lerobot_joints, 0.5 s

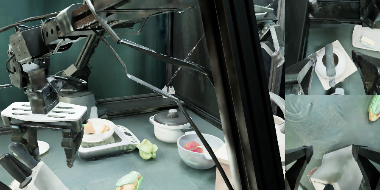R joints 21 17 -1 -11 68 62, -132 -37 115, 13 14 -98, 80 -59 2, 63. L joints 29 37 -56 -19 63 24, 258 -139 295, 7 -74 -66, -100 -9 -1, 62. Camera -171 -589 405, 36 89 -29, 93 -37 0
{"right_j1.pos": 20.8, "right_j2.pos": 17.1, "right_j3.pos": -0.7, "right_j4.pos": -11.0, "right_j5.pos": 68.1, "right_j6.pos": 61.7, "right_grip.pos": 100, "left_j1.pos": 28.9, "left_j2.pos": 37.4, "left_j3.pos": -55.8, "left_j4.pos": -18.6, "left_j5.pos": 63.0, "left_j6.pos": 23.8, "left_grip.pos": 98}

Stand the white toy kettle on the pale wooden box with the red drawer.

{"right_j1.pos": 20.8, "right_j2.pos": 17.1, "right_j3.pos": -0.7, "right_j4.pos": -11.0, "right_j5.pos": 68.1, "right_j6.pos": 61.7, "right_grip.pos": 100, "left_j1.pos": 29.5, "left_j2.pos": 37.3, "left_j3.pos": -55.9, "left_j4.pos": -18.2, "left_j5.pos": 62.8, "left_j6.pos": 23.1, "left_grip.pos": 100}
